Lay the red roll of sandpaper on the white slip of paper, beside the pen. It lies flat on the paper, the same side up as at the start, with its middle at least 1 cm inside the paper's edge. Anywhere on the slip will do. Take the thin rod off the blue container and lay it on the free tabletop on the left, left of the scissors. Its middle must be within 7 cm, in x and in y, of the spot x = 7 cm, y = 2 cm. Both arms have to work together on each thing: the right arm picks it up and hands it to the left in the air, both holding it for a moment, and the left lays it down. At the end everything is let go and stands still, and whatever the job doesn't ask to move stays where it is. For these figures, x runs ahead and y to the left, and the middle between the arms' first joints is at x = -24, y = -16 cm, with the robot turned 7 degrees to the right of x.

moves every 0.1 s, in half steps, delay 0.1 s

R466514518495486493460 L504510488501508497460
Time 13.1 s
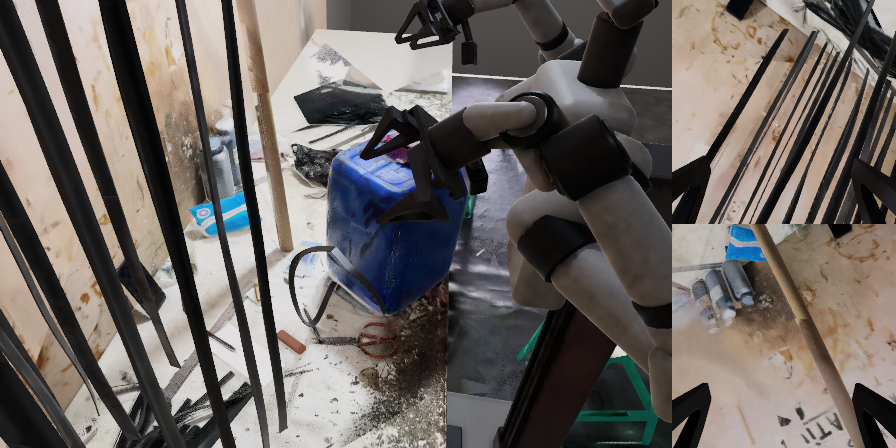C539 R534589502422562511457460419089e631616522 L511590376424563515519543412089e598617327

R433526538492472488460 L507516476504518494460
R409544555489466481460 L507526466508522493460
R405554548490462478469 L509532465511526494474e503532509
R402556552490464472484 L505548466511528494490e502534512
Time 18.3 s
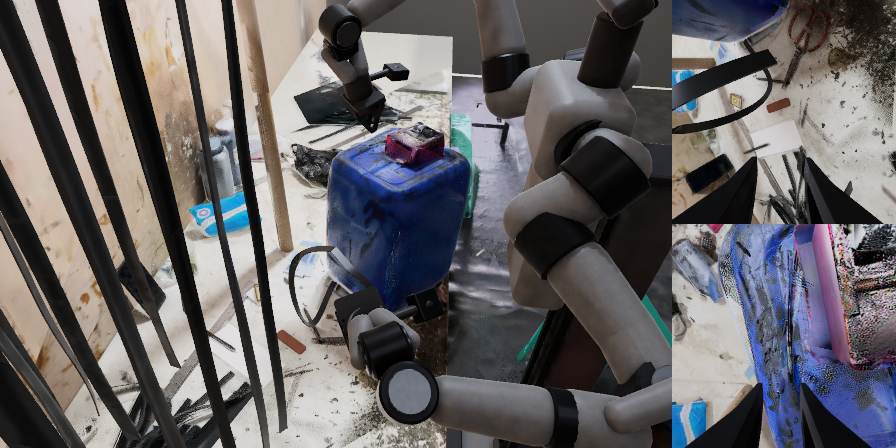C539 R519634499528594522545508411023e565549506 L511658379494577563535561429029e592627327

R503502503
hold
hold
hold
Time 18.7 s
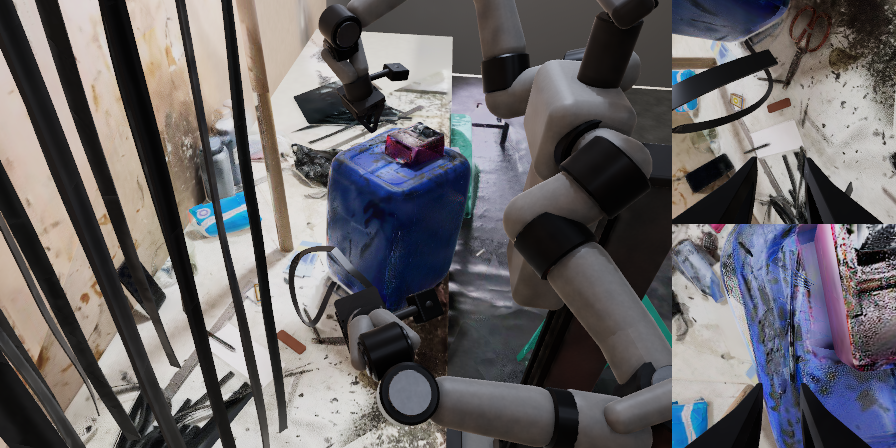C539 R519634499527594523545508411023e564550507 L511659379494577563535561429029e592627327

R506524500497500491500
R513548500495502479500
R515556499495502479500
R509546497497500486500
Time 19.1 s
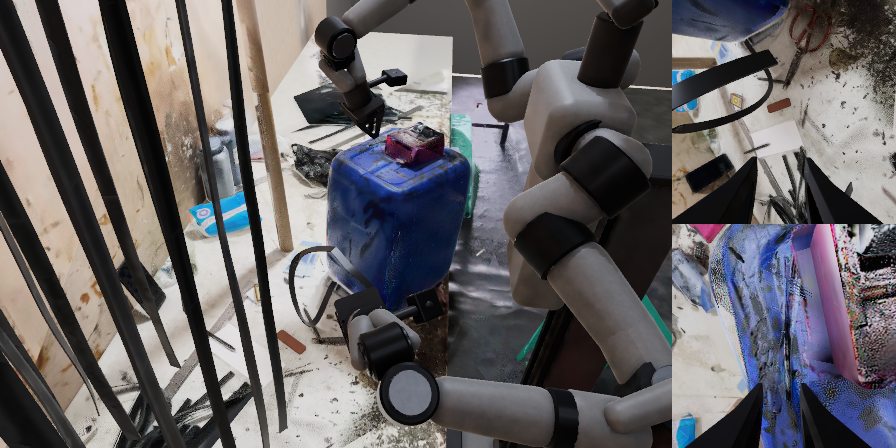C539 R522640499536591521544503410023e561554508 L511659379494577563535561429029e592627327

R503526497
R497516499e494520506
R497508499501500502477e499514509
R499504498498500501477
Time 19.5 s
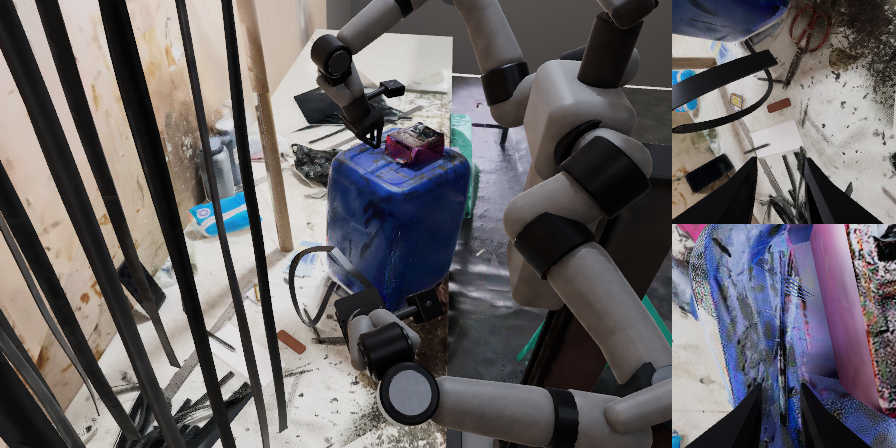C539 R522645499539590521545501411017e558559508 L511659379494577563535561429029e592627327

R500502500498500501489
hold
hold
hold
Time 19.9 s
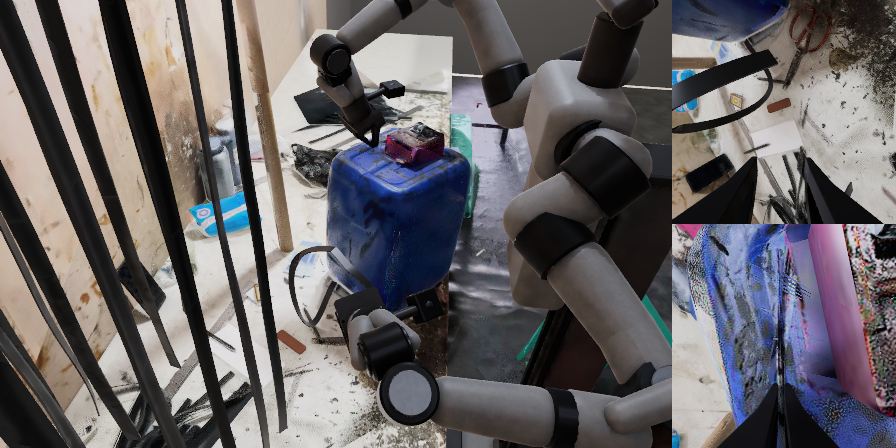C539 R522645499539590521545501411004e559558509 L511659379494577563535561429029e592627327

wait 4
R507474521508512510497 L507518508505498490500
R514446540516524520497 L512538517510496480500
R524408551512532528497 L513542519509494478500
R527388548503532533497 L509536514506494481500
R551390531486534532497 L508528512505496485500e498514507
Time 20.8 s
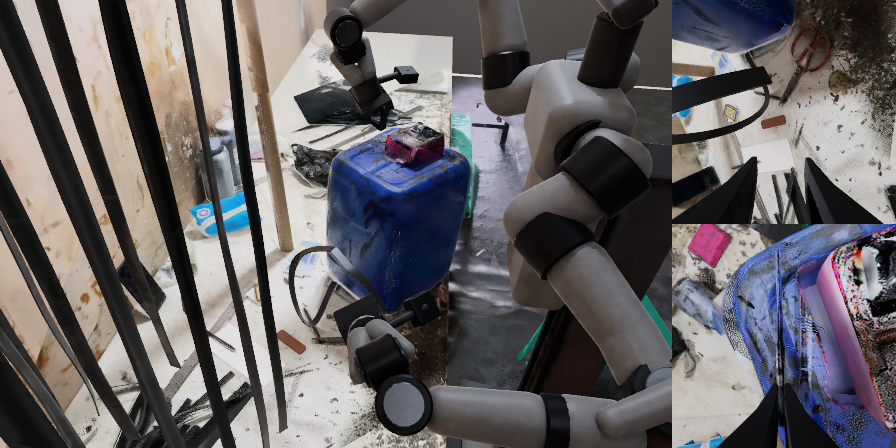C539 R527635507533592520528511405004e570546508 L513665383501573568545561434029e591628327

R563398505471532533497 L508526510505496485500e499516509
R555410483465528533497 L503518508505496490500
R542418475466522531497 L502516506503496490500
R539436467464516525497 L502516506503496490500
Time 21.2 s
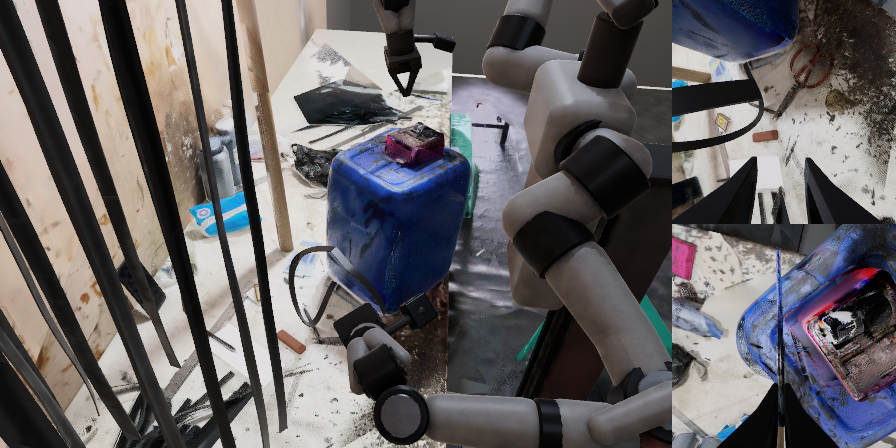C539 R540619510517598496502495400004e598539515 L515670386506570571552559438029e591630328

R534448463464514525497 L504518505503496490500
R520466442460510525497e582516499 L505518507503496490500
R508474433456508526497e569520497 L505518509505496490500
R482498417452500525497 L505520509505496490500
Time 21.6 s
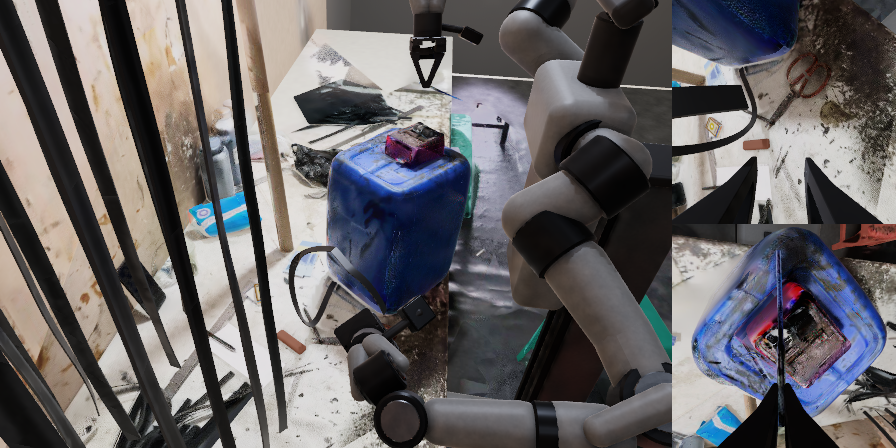C539 R548612502502594467493467406004e615542517 L516674387509567573558556441029e591630328

R465516406451490524497 L505522509505494490500e504516511
R447532391451484517497 L507520508505494490500e507518513
R446544390453480506497 L509522507505494490500
R442542385458480500497 L508524506502494489500
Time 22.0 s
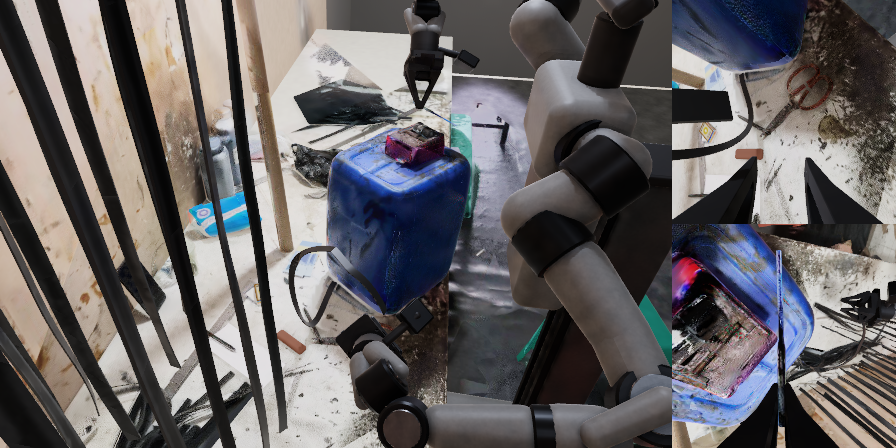C539 R542617484495578438503438422004e614552523 L518678390511563577564554446029e592633330

R447540381460482495497 L509522507504494488500
R450528382469490490497 L511522507505496490500
R459520379476494485497 L512522509505494490500
R471516375488500477497 L510520509506494492500
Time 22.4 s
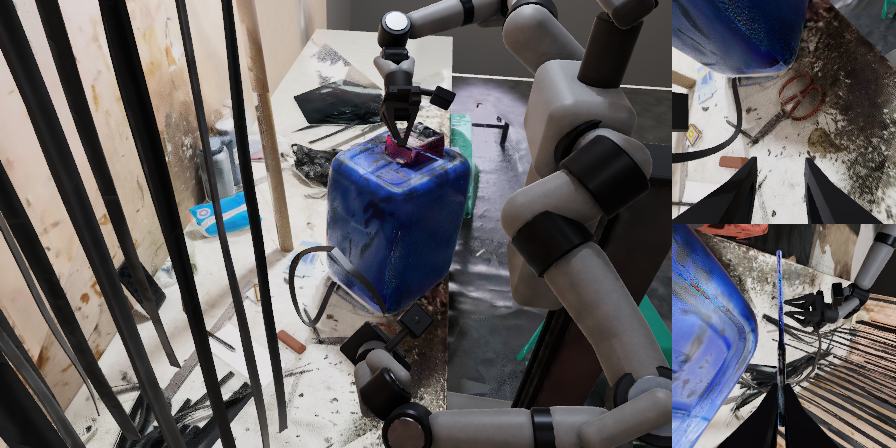C539 R532626461505561421505421439004e596575533 L520683391514560579570550450029e593634331

R472516372497506473497 L512520511506494492500
R483516373508514470497 L515522512505494490500
R490518376515520465497 L515520512505494490500
R503524395518524466497 L517520513505494490500
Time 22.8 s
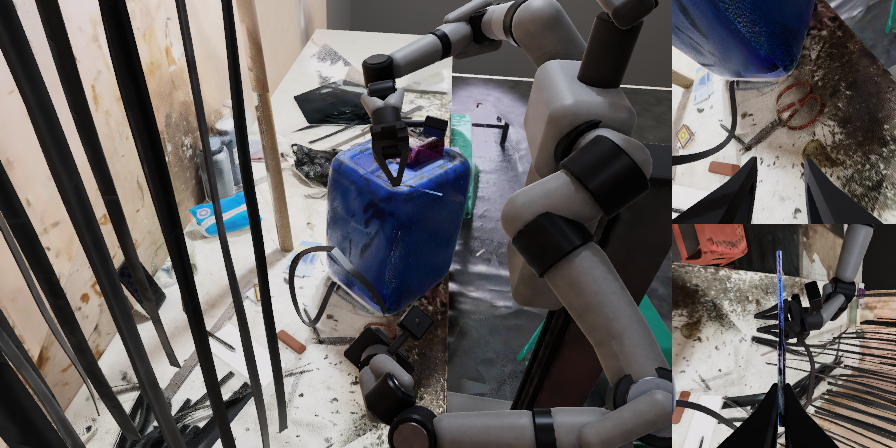C539 R528633436512560421482423439004e582588530 L522686394514556581575547454029e594636332

R514526402517524471497e466532482 L517518513506494492500e518516515
R523540422518530473497e479530488 L517516513504494492500e518516515
R531550430517532475497 L518516515504496492500
R540570450516536480497 L520516516504498492500
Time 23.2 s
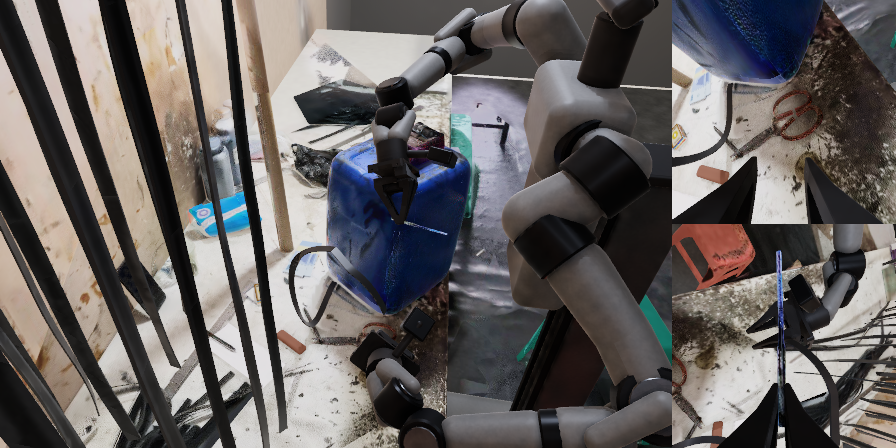C539 R530641419510567427453438437004e576593527 L525690396513553584580544460029e597638334

R539578461516538484497 L519512519504498494500
R548590479512546485497 L520514521504496494500
R547596490509550490497 L521512524506496494500
R548596511507554491497e519536493 L524512526504496494500
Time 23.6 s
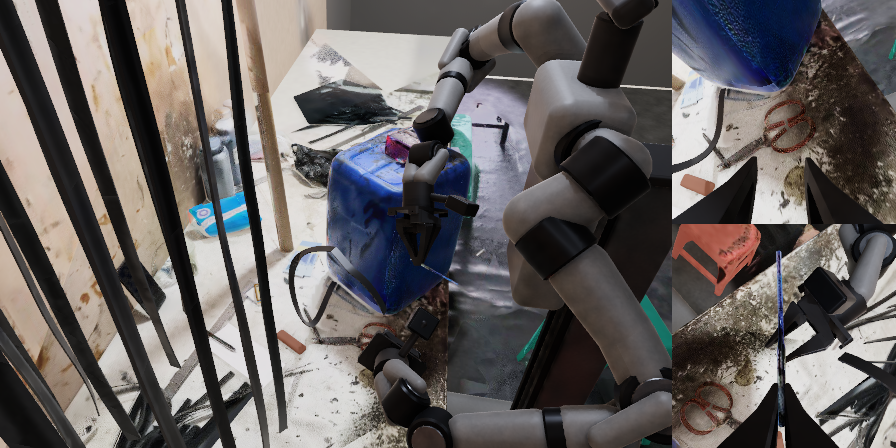C539 R539659413497575434429452449004e577601525 L529693400514550586583542462029e599640336

R540594524506556494497e521540493 L524510526504498494500
R531590540508554497497 L526510527504498494500
R527590548506556498497 L526510525503496497500
R524590557509556495497 L528510526503496497500
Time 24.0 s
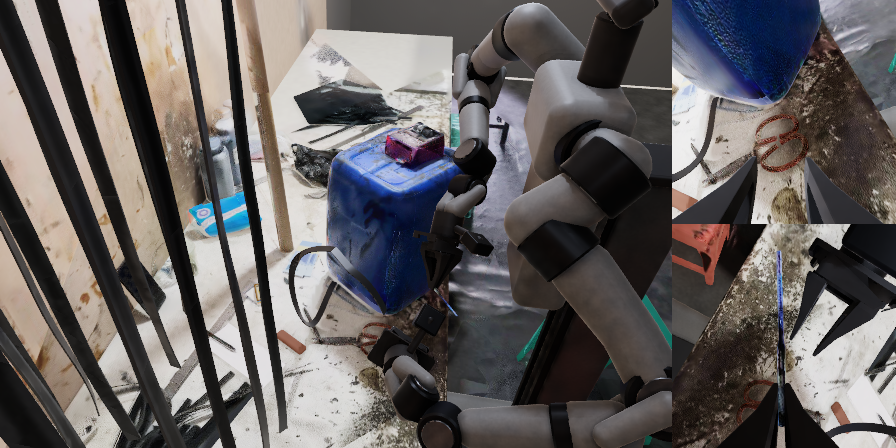C539 R547677417476577441413456479004e582610523 L533695405514547587585540465029e603642338

R517588562511556494497 L531512527505498496500
R505580562510556492497 L531512529505498496500
R497578565509558490497 L531510527503496497500
R500568559509548490497 L526506525
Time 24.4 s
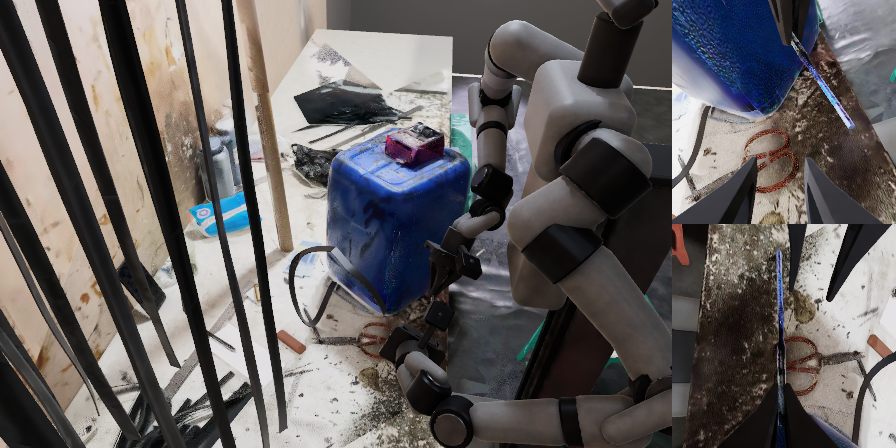C539 R548693428458581459409459512004e592623521 L539698410513545588587538468029e607643341

R512560551509538490497 L522506520503498497500
R511536532506520494497 L513502512
R507516514505508496497 L506500504
R501502508
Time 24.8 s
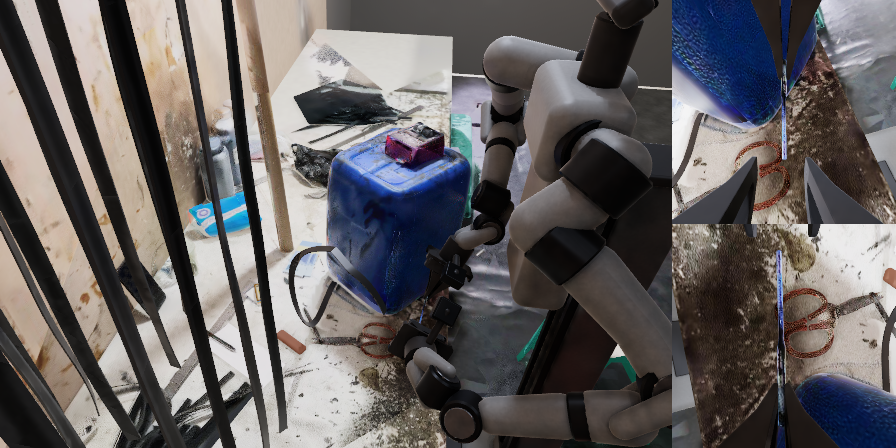C539 R549702435454584472412462530004e599631518 L542699413513543589588537469029e611644342

R498500507
R498500507
R498500507
R498500505
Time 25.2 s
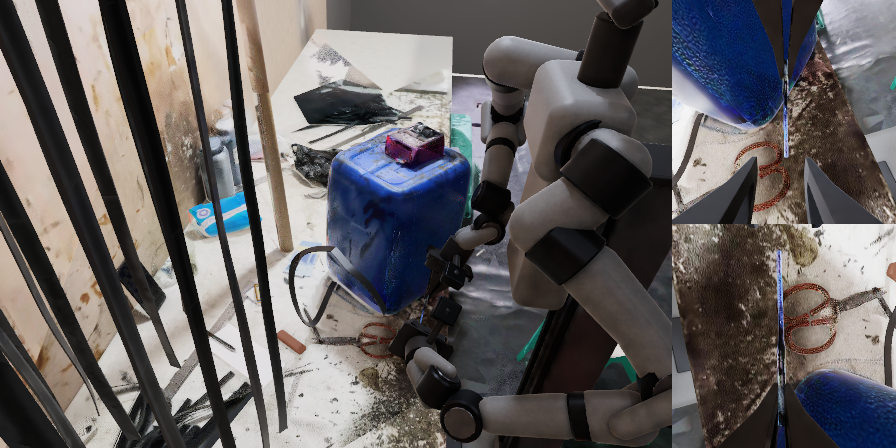C539 R549702436455585473412463530004e599631518 L542699413513543589588537469029e611644342

R497500503
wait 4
L503506514
L506514528500498500500
L506514530
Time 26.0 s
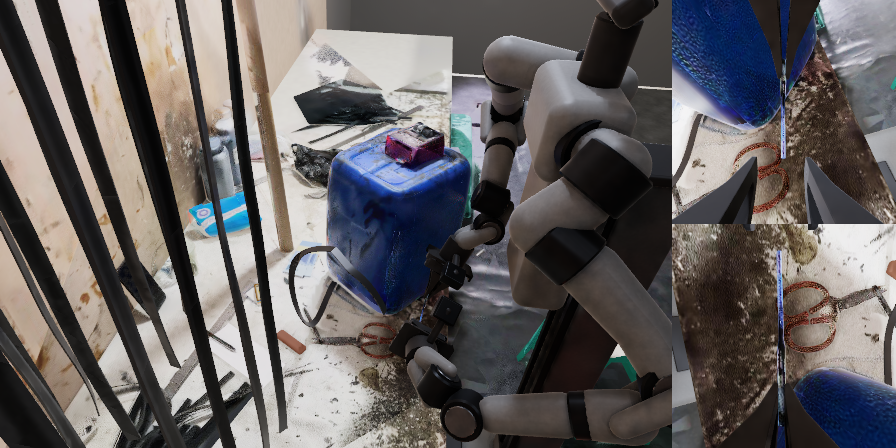C539 R549702436455585473412463530004e599631518 L543700415513543589588537469029e611644343

L502510523
L500508517500498500500
L500508517e490500497
L499504509500498500470e488498491
